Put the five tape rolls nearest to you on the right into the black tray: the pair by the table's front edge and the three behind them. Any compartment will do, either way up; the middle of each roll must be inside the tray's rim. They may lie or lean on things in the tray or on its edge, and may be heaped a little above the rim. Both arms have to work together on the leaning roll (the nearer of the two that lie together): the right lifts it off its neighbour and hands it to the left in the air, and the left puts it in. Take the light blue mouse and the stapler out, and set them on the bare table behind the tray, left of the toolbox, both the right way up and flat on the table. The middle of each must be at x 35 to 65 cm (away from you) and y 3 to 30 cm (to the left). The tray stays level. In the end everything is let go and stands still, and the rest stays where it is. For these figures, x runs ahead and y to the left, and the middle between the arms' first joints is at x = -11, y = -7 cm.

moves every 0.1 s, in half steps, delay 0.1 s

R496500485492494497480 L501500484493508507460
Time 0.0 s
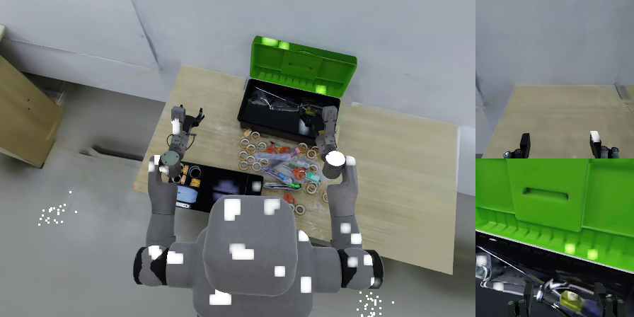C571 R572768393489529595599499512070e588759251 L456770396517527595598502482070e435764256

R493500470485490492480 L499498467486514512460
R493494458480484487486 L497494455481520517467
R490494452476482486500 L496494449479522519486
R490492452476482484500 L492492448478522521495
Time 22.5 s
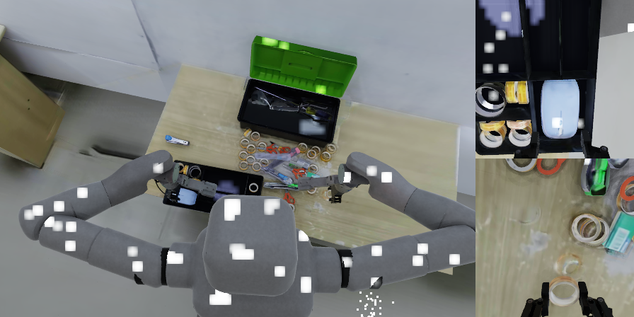C571 R586788315500600500502500600033e637686266 L447785317500600501480501402059e386690277

L499542494
L499528494
L499522496
L500522498
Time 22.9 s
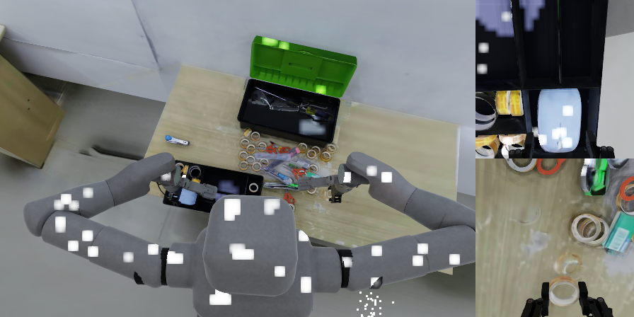C571 R586788315500600500502500600033e637686266 L447791317500600500480500402061e386692279

L501522496
L499516496
L498516498
L500516500
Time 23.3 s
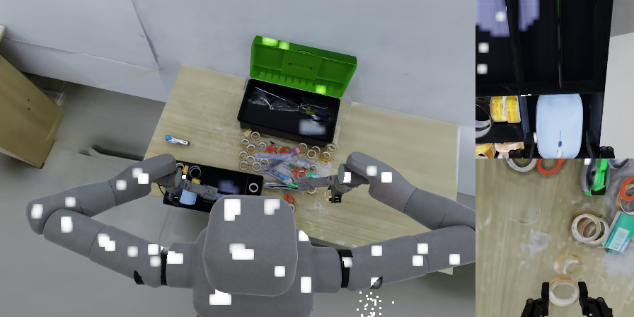C571 R586788315500600500502500600033e637686266 L446794317500600500480500402061e387693281

L500512498
L500510498
L500512498
L500508498
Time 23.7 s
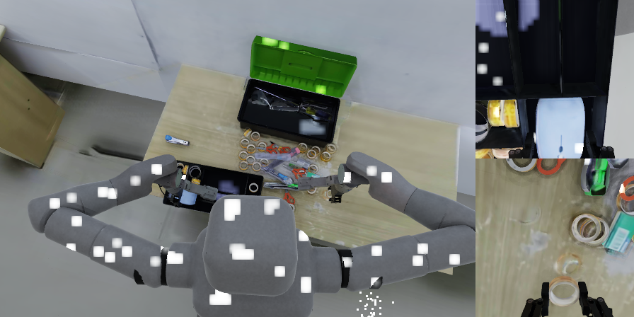C571 R586788315500600500502500600033e637686266 L446796317500600500480500402061e387693281

L500504498
hold
hold
L500504500
L500508500
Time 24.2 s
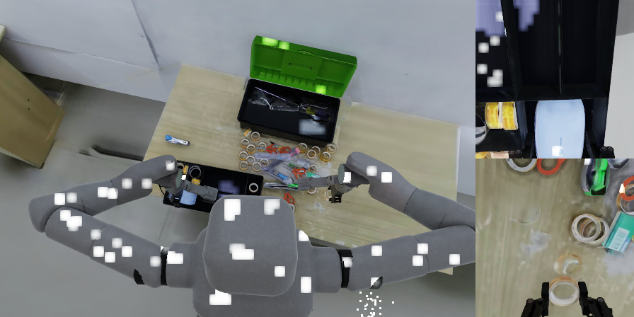C571 R586788315500600500502500600033e637686266 L446797317500600500480500402061e387693282

L500506498
hold
L500500500500502500483
L500500500500502500483
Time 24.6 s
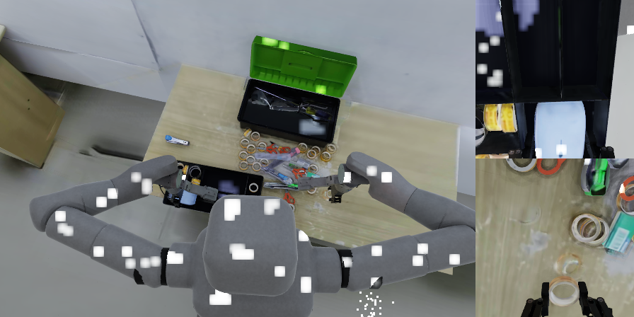C571 R586788315500600500502500600033e637686266 L447798316500600500479500402058e387694282

L500500500500500500487
L500500500500500500487
L500500500500500500487
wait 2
L500488500
L500474500
L500452502
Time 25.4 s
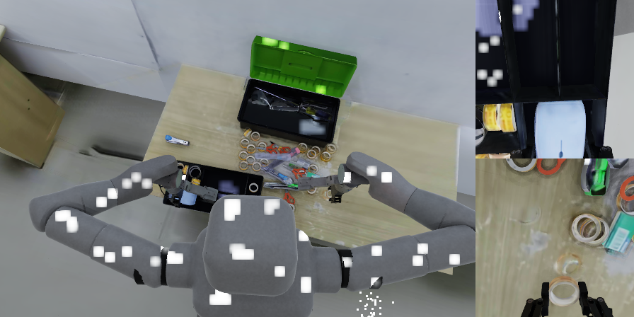C571 R586788315500600500502500600033e637686266 L446796316500600499479499402058e387693281

L499436504
L501434508
L503438509
L501464508
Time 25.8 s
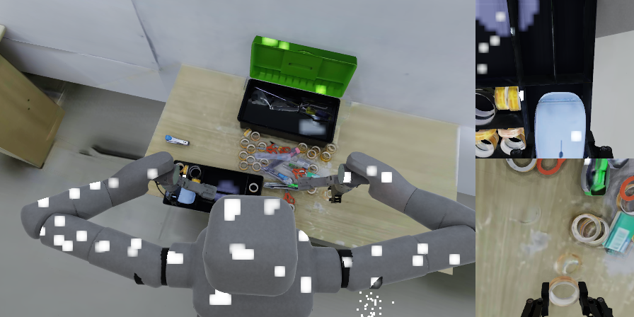C571 R586788315500600500502500600033e637686266 L446784315500600498479498402058e385690277

L501486508
hold
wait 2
R471498505500490500490 L509498530
R442498511500482500490 L521500558
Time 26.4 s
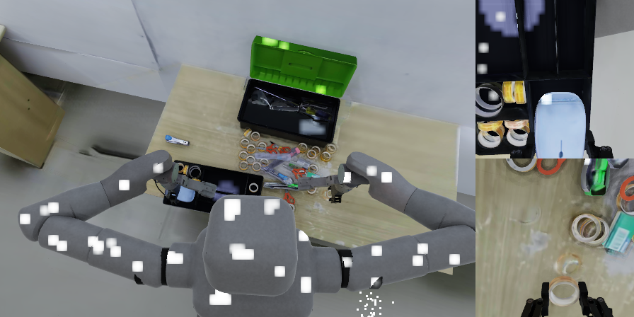C571 R585788315500600500501500600033e636686269 L447782318500600499480499402058e386689278

R450498508500484500490 L517500547
R448500506500484500490 L517502545
R436500508500482500490 L521502556
R425498510500478500490 L525500571
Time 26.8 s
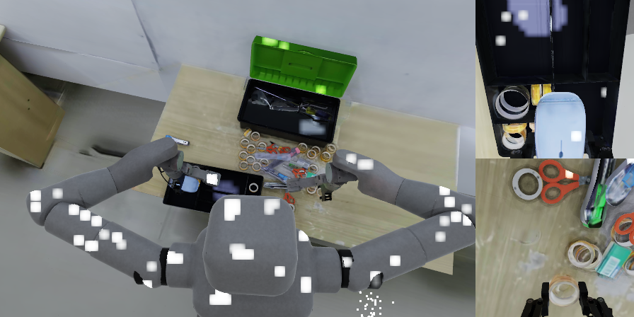C571 R573788317500600501489499599033e632685280 L451782329500600499479499402058e391688288

R426500508498476500490 L525502571
R425500510500476500490 L527502571
R425500512500478500490e455514564 L526502567
R423500510500478500490e452516561 L526502567
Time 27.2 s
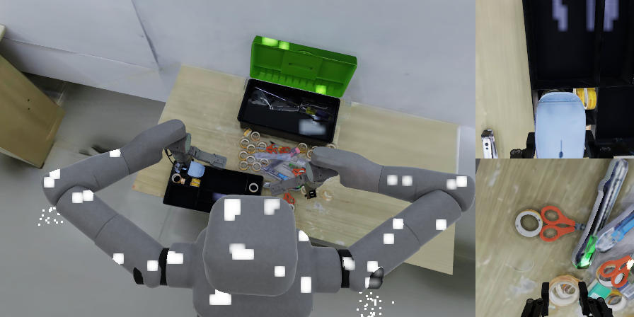C571 R559787319500600501474500597033e624685293 L456782343500600500479500402058e399687298

R423500510500478500490 L527502569e549488548
R426500508498478500490 L527502569e551486547
R425500510498478500490 L523500571
R421500510500478502490 L523500571
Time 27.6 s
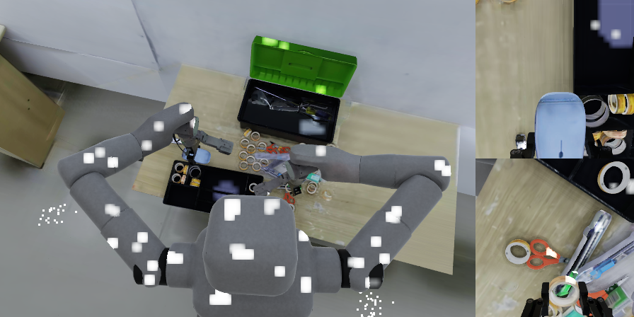C571 R545787322501600500460500592033e613687304 L461782357500600500479500402058e408686307

R423498510500478502490 L526502567
R424498508500478500490 L526512565
R423498510500478500490 L527524561
R423498510500478500490 L523528556
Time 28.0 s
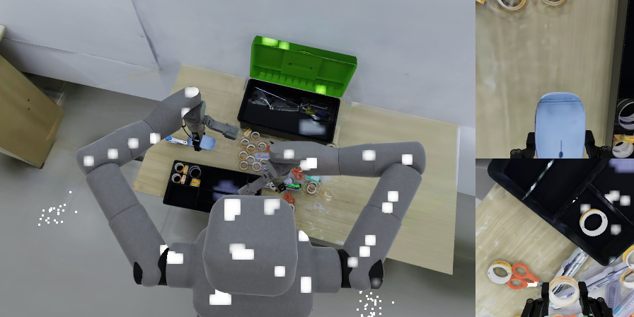C571 R530786323500600500447500585033e601687313 L466784370500600500479500402058e418688314

R423498512500478500490 L515538535e545514523
R421498512500478500490 L508548515e530514515
R423496512500478502490 L499552504
R423496512502480502490 L500538500
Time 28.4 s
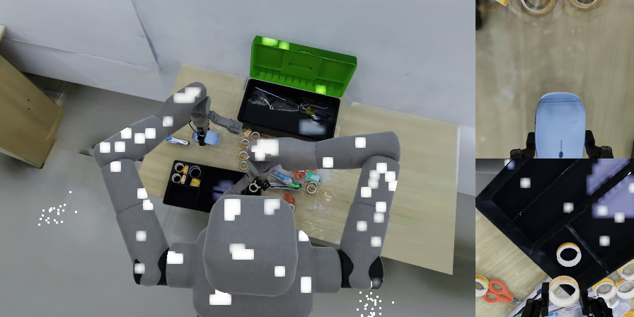C571 R516786325500600499435501576033e587687318 L468792375500600500479500402058e425692318

R423496514502484500490 L500526498
R423498512500484500490 L500520500
R436522510500490500490 L500518500
R448546508 L500518498
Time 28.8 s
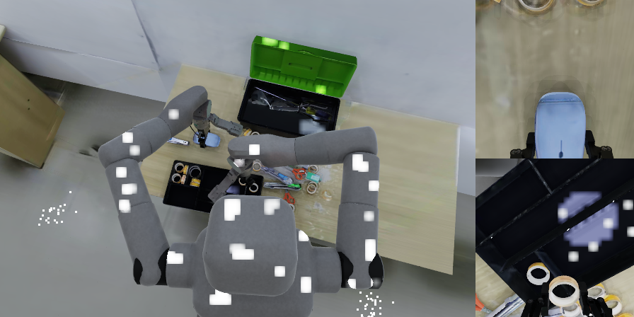C571 R502786329500600500428500569033e575689321 L468797375500600500479500402058e426694319

R470554497 L500512498500500500514
R487550494 L500506498500500500513
R497540495 L500482500502500500511
R499534496 L500462500
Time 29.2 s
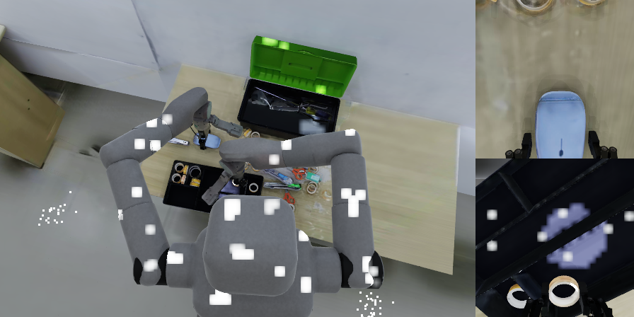C571 R499796329501600500428500569033e569694322 L468797375500600500479500402069e426693319

R496518497500500502514e502524498 L500438502e494454497
R497508495500500502512e504520499 L499426504e495448495
R497502495498500502509 L495452505
R499472496 L497464504
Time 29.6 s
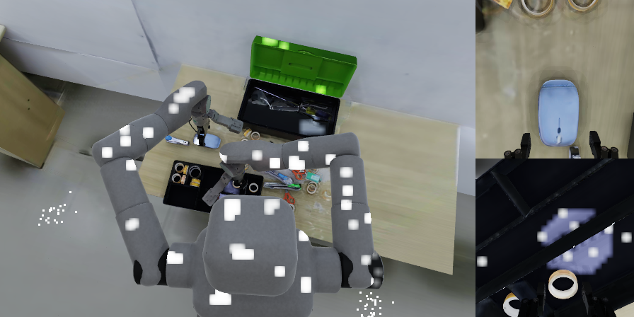C571 R499798329500600500427500569044e570696321 L468785375500600501479501402069e425687318

R498442498 L498462498
R519436493502490500500 L500470502
R543450485502478500500 L500488502
R537472486500482500500 Le510486502
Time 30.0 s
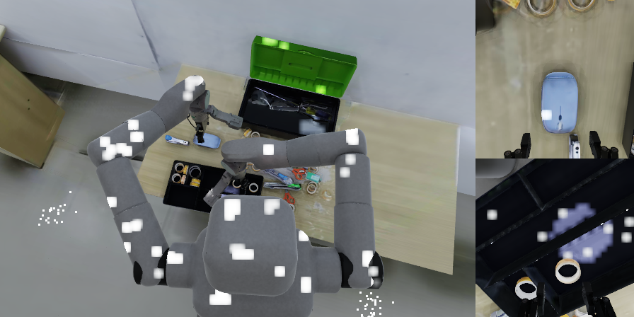C571 R503787325500600500421500562044e576690321 L468780375501600500480500402069e424683317

R545488485500482500506 Le512484502
R557498475500474500506
R556500477500476500500
R554498476500476500500
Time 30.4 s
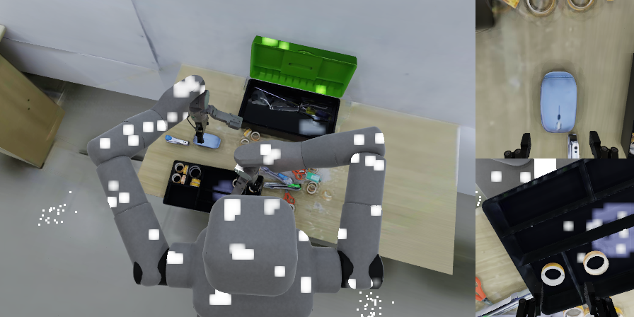C571 R512786321500600500413500550049e583685320 L468780375500600500480500402069e425682317

R561500473500472500500
R554500476500478500500
R554500476500478500500e539470482
R559500473500472502500e544468479 Le508490501
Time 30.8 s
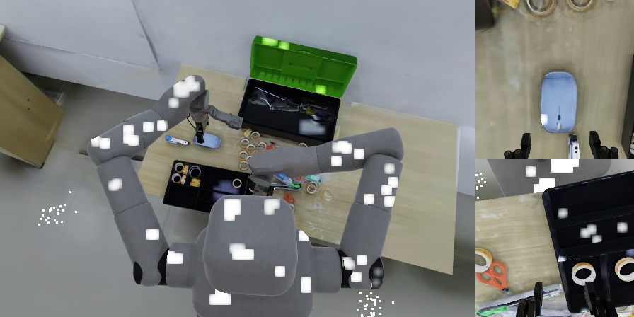C571 R523787316500600500406500533049e592681316 L468780375500600500480500402069e425681317

R554498476500476500500 Le508490501
R554498476500478500500
R559500473502474502500
R555500474500478500500
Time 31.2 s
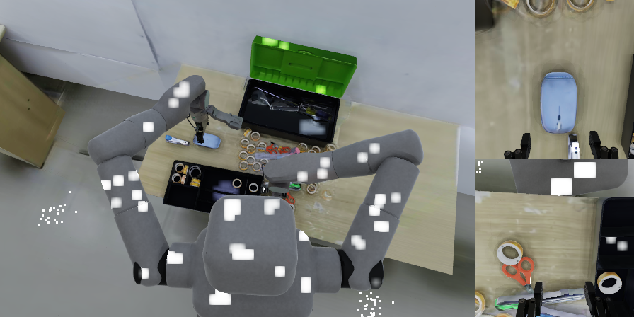C571 R535787311500600501401500513049e600677312 L468780375500600500479500402069e426680317

R552502476498480500500
R548504477500478500500e554510466
R546504477500480500500e559520463
R530506478498488502500
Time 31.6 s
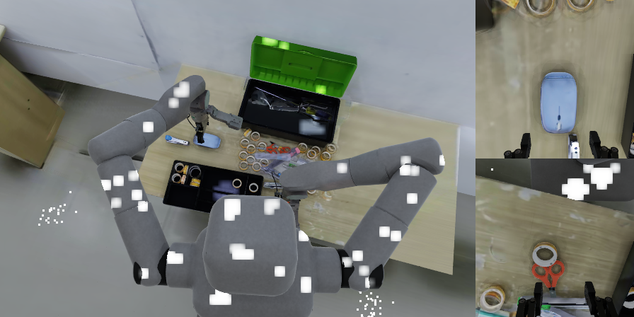C571 R545787307500600501400501497049e609676307 L468780375500600500479500402069e426680317

R519516485
R509522491498498502500
R508524491e518536491
R507520495e520540489
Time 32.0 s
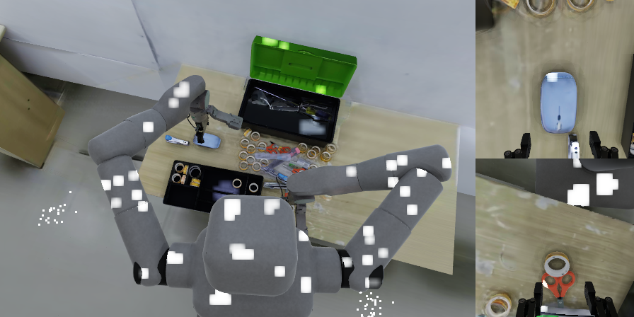C571 R548790306500600501400500494049e613679304 L468780375500600500479500402069e426680317

R504518490498500500500
R503516494
R505516497
R505518495e511528492
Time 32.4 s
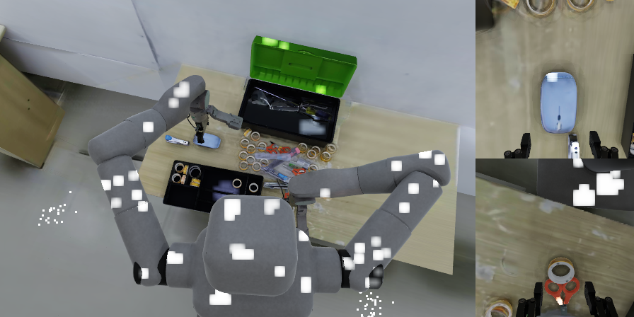C571 R549793305500600501400500494049e615684303 L468780375500600500479500402069e426680317

R501512496498498502500e514528490
R499506494
hold
hold
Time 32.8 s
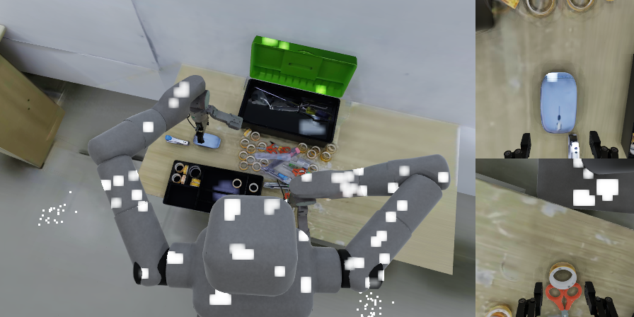C571 R549795304500600500400500493049e616687302 L468780375500600500479500402069e426680317

hold
R500518500
R500536500
R501538496
R499530494
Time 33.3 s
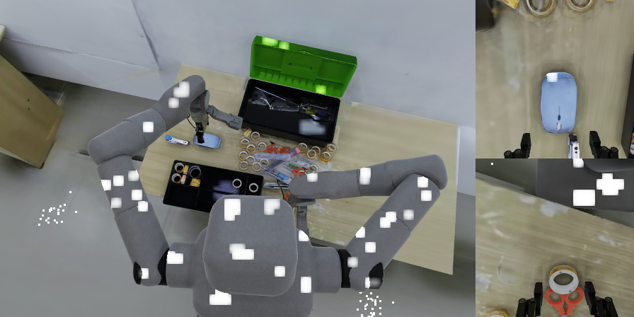C571 R549800305500600500400500493049e616689302 L468780375500600500479500402069e426680317

R499516496500500500471e502524498
R499506496500500500471e505518495
R499502496498502500480
R499502496498500500487
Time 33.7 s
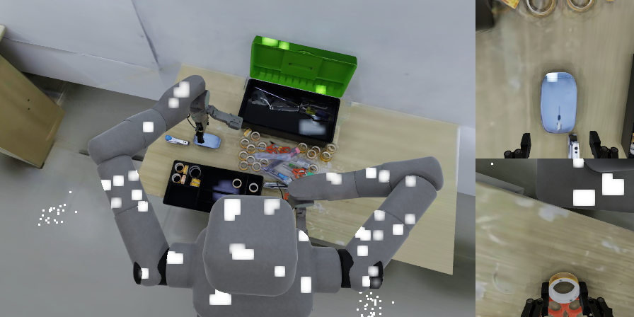C571 R549801305500600501400500493033e616692302 L468780375500600500479500402069e426680317

R500502498500500500487
R500502498500500500487
hold
hold
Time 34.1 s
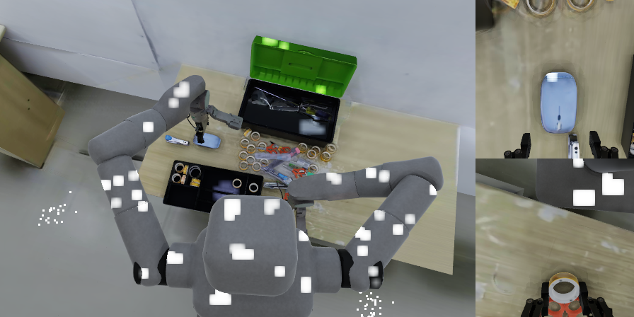C571 R549801305500600501400500493033e616691302 L468780375500600500479500402069e426680317

R501478496
R501454496
R497434504
R499426508
R499452508
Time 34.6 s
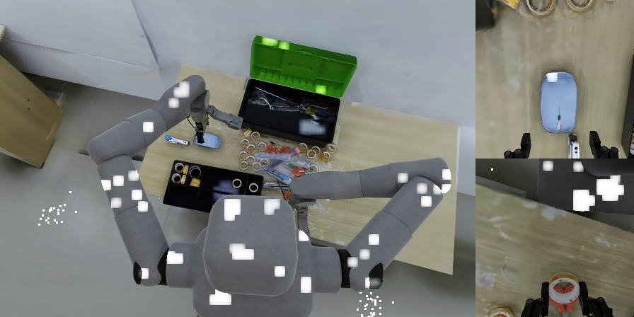C571 R549791303500600499400500494033e618688300 L468780375500600500479500402069e426680317

R497482508
R500496502
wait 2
R472496512500502500490
R442496521500506500490
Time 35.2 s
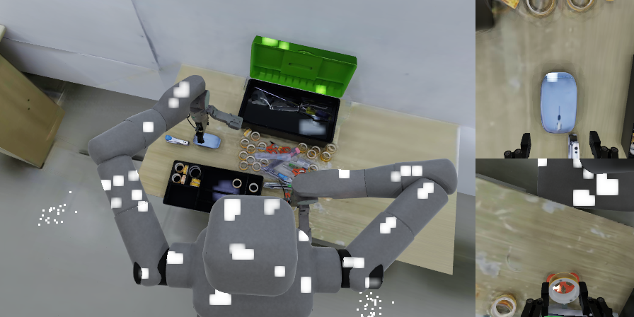C571 R548788305500600500400500495033e617686301 L468780375500600500479500402069e426680317

R455498517
R453500513500502500490
R442498519500506500490e436490546
R431498523500506500490e427488549
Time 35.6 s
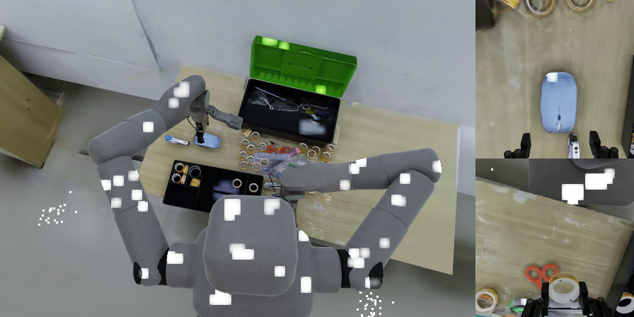C571 R537788308499600499400499500033e609686308 L468780375500600500479500402069e426680317

R432496530502504498490
R428494529502506500490
R429496523500506500490
R430498521500506500490e427492529
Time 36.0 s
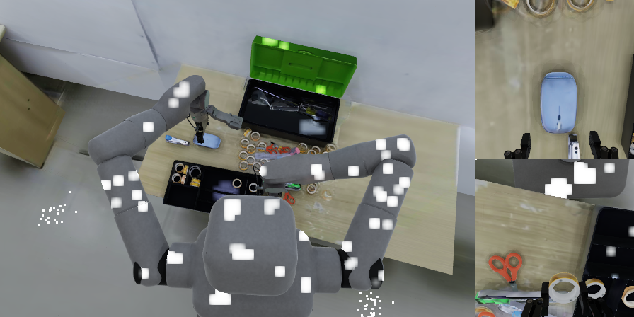C571 R524787314500600500400500505033e595686316 L468780375500600500479500402069e426680317

R427498523500508500490e423486526
R433496528502506500490
R431494527502506500490
R429496523502508500490
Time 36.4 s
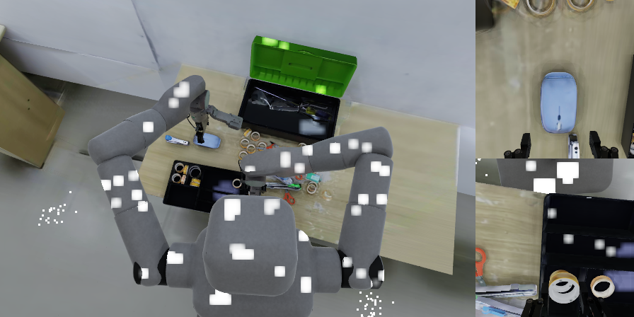C571 R511786319500600500401500511034e582685320 L468780375500600500479500402069e426680317

R428498521500506500490e429496511
R430498519500506500490e428496509
R429496527502506500490
R431496523502506500490
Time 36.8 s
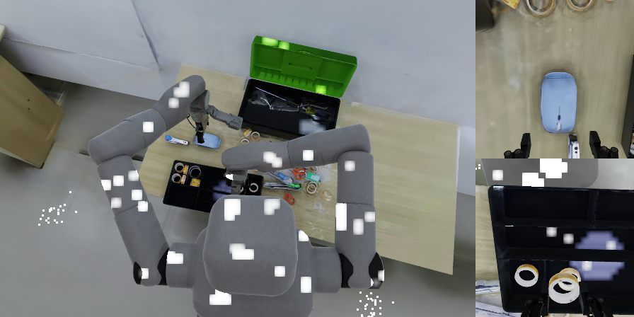C571 R497785323500600500401500516034e570686321 L468780375500600500479500402069e426680317

R443522517
R452546510
R473554504
R488550496
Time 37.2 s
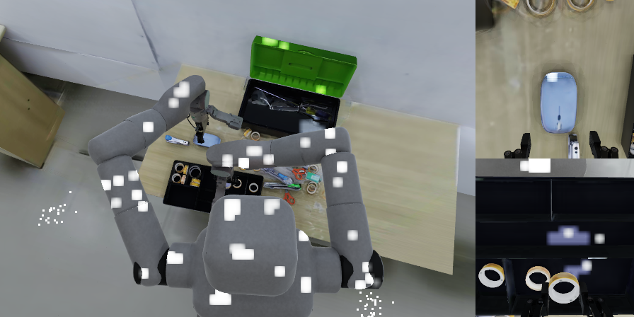C571 R488792327500600501402500517034e561691321 L468780375500600500479500402069e426680317

R499540496
R499532496
R498518498498500500514
R499508496498500500511
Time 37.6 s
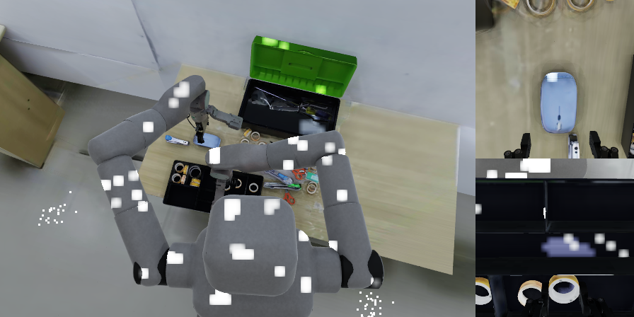C571 R488798326500600500402500517035e559694321 L468780375500600500479500402069e426680317

R496502497500500500508
R496502497
R498502498
hold
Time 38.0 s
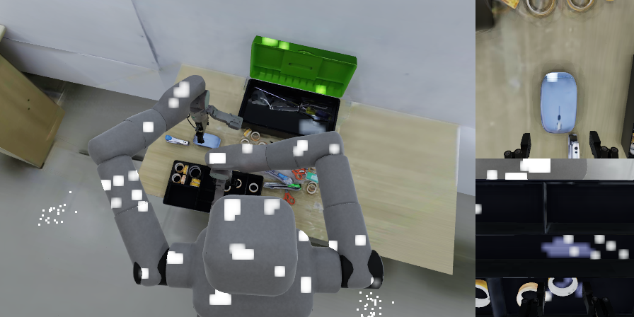C571 R488798326500600500402500517043e559694321 L468780375500600500479500402069e426680317

R498470498
R498440498
R524438502504502501500e538464504
R552456502508506499500
R559470499509506497500
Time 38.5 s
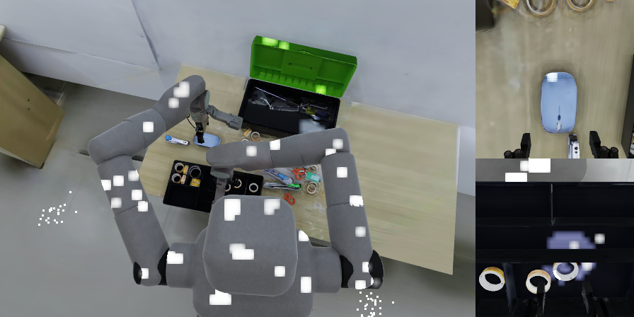C571 R493788325501600502402500520043e564689322 L468780375500600500479500402069e426680317

R561482498509504497500
R569494497509506497500
R578500496511506498500
R551500498507504497500e529472495
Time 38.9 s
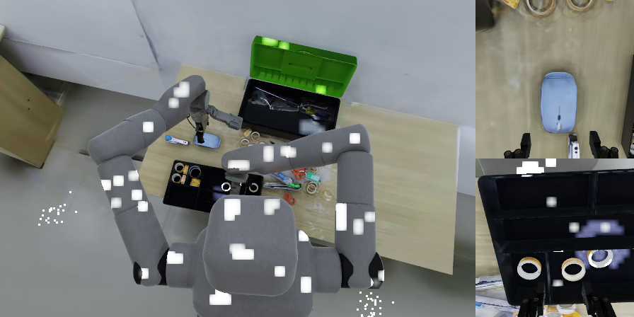C571 R506786325503600509403501523043e574684321 L468780375500600500479500402069e426680317

R549500496507504497500e525470494
R561496500511506498500
R578498494511506498500
R551498498506504499500
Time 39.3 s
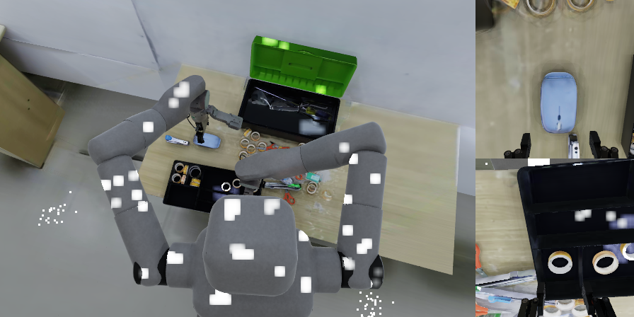C571 R518786324505599514404501527043e581680320 L468780375500600500479500402069e426680317

R549500496505504497500
R561500498509506497500
R576500494511506498500
R549498496506504499500
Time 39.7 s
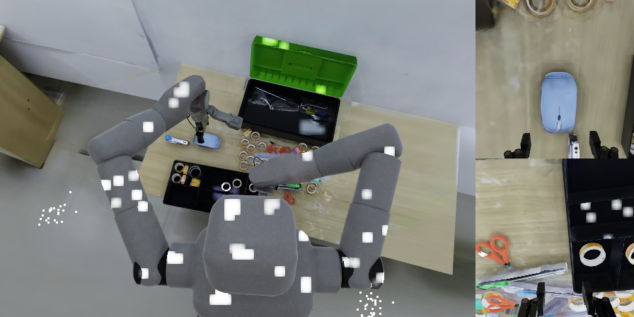C571 R529787323507598519405501530043e589678317 L468780375500600500479500402069e426680317

R549498496507506497500
R561500498509506497500
R576500492509506497500
R551498496506506499500
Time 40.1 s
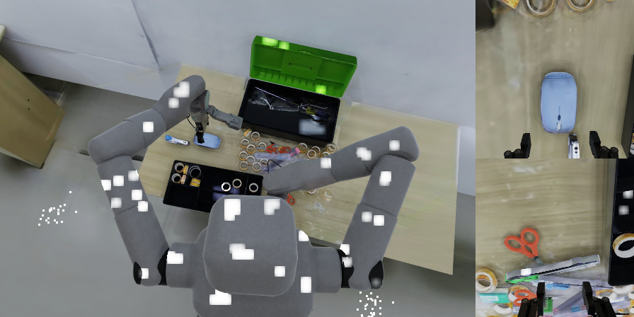C571 R541787322510597524406501533043e597676313 L468780375500600500479500402069e426680317

R549498496507506497500
R561500498509506497500e553508470
R576500494509506497500e569514458
R552502490504506499500
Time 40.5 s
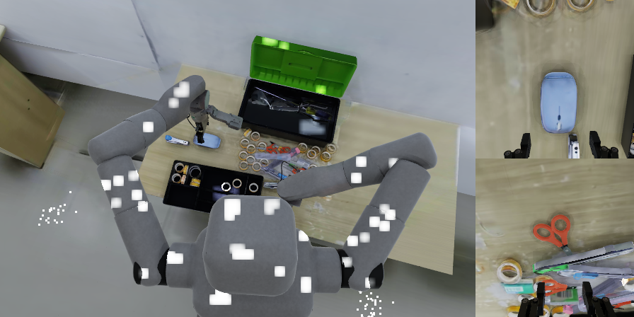C571 R553786322512595530407500536043e605675309 L468780375500600500479500402069e426680317

R551506488499508496500
R556504495497508493500
R559504495495510491500e546518465
R547502497497508493500e544524465
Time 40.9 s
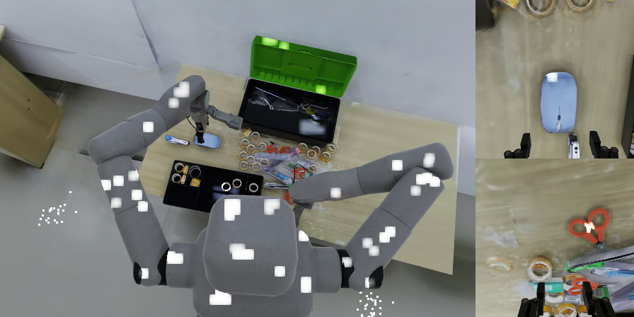C571 R563787321518594528409506541043e613676303 L468780375500600500479500402069e426680317

R529506495496508497500
R517512497502502500500
R512520500506498503500
R509522493504498503500e526534480
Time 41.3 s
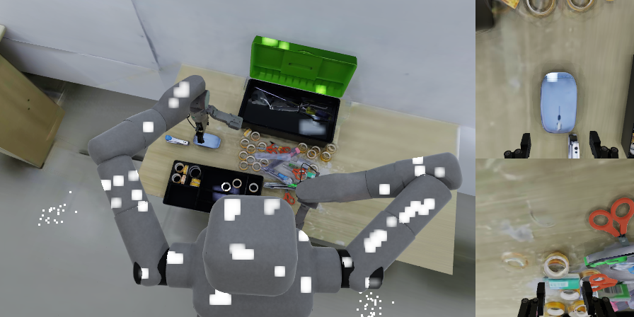C571 R568789321518594529410505542043e619680299 L468780375500600500479500402069e426680317

R507518493504500503500e528540478
R506520491
R505518493502500502500
R506516499504498503500e517526480
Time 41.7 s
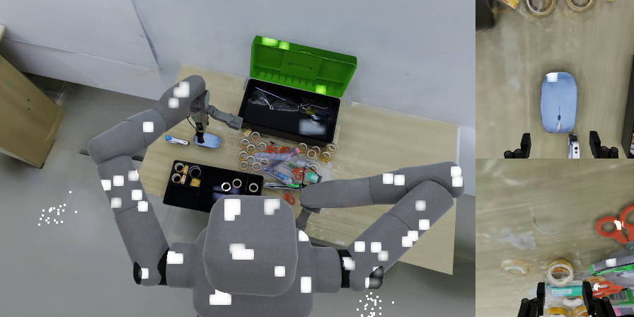C571 R569792320517593532409502542043e622685296 L468780375500600500479500402069e426680317

R507514495504498503500e522530475
R505510493
R503506494
hold
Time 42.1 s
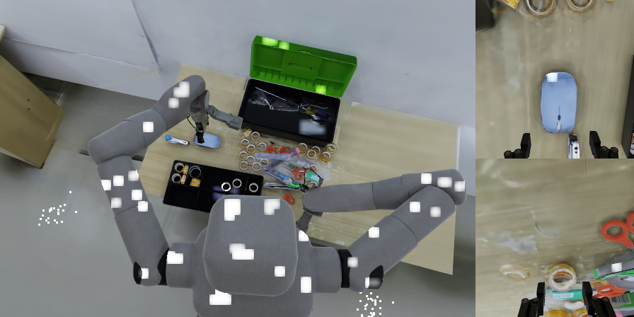C571 R570794320516593534409500541043e624688293 L468780375500600500479500402069e426680317

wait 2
R501516504
R503532509
R505534509
R505528507e506534491
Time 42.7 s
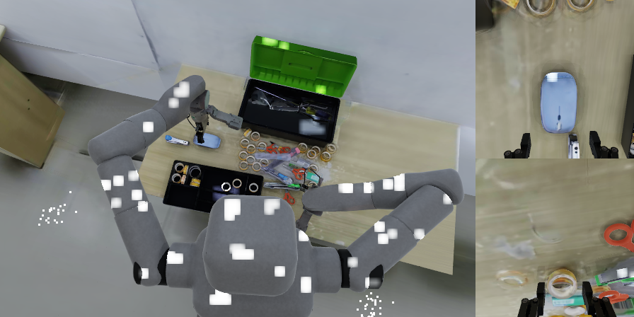C571 R570798322515593534409500541043e624690293 L468780375500600500479500402069e426680317

R501516504502500500476e508528487
R503510494500502500476
R501504494498500500484
R501502496498500500489
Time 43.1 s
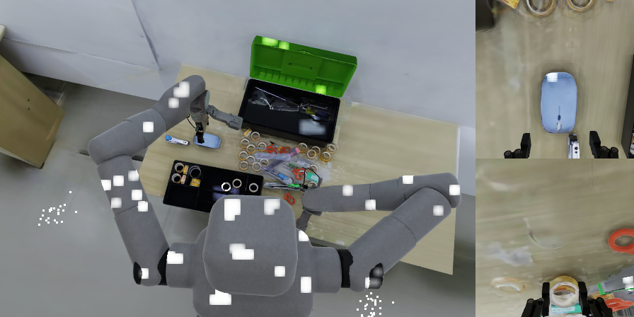C571 R570800323515592535409500541032e625693293 L468780375500600500479500402069e426680317

R501502496498500500489
R501502496500500500489
hold
R503502496
R497484491
